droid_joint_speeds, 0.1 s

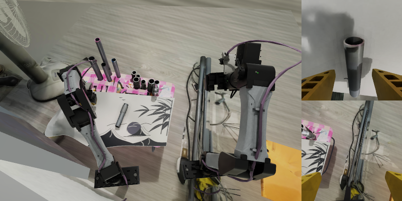R joints -14 77 98 -82 -5 -10, 277 -264 321, 50 -3 -87, -4 -100 1, 94. L joints 21 135 114 -76 -3 24, 392 372 41, -14 0 -99, -5 -100 0, 56. Camera -92 39 904, 48 -2 -88, -9 -100 -2

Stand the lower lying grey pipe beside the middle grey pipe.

[0.00, 0.00, 0.00, 0.00, 0.00, 0.00, 0.00, 0.00, 0.03, -0.11, 0.08, 0.00, -0.01, 0.50]
